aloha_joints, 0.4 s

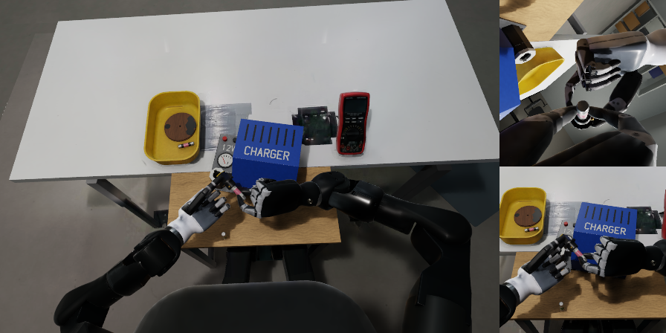R joints -62 -38 74 6 -79 1 -61, 379 38 189, 36 89 -29, -69 46 56, 10, tips -6 93 167, -6 131 175, -16 96 119, -34 97 119, -51 98 109. L joints -32 39 -36 -36 -115 -1 57, 418 74 205, 54 -69 49, 53 -18 -83, 29, tips -14 93 170, -15 147 177, 1 103 122, 22 107 121, 38 109 117. Camera 154 -11 853, 40 3 -91, -2 -100 -5
[-0.558, 0.675, -0.622, -0.636, -2.001, -0.017, 0.991, 0.31, -0.014, 0.093, 0.170, -0.015, 0.147, 0.177, 0.001, 0.103, 0.122, 0.022, 0.107, 0.121, 0.038, 0.109, 0.117, -1.077, -0.668, 1.284, 0.113, -1.381, 0.012, -1.061, 0.11, -0.006, 0.093, 0.167, -0.006, 0.131, 0.175, -0.016, 0.096, 0.119, -0.034, 0.097, 0.119, -0.051, 0.098, 0.109]

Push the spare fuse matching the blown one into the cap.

[-0.559, 0.677, -0.621, -0.633, -2.003, -0.014, 0.985, 0.12, -0.014, 0.093, 0.170, -0.015, 0.147, 0.177, 0.001, 0.103, 0.121, 0.022, 0.107, 0.121, 0.038, 0.109, 0.117, -1.090, -0.644, 1.280, 0.144, -1.377, 0.009, -1.052, 0.00, -0.006, 0.093, 0.167, -0.006, 0.131, 0.175, -0.016, 0.096, 0.119, -0.034, 0.097, 0.119, -0.051, 0.098, 0.109]
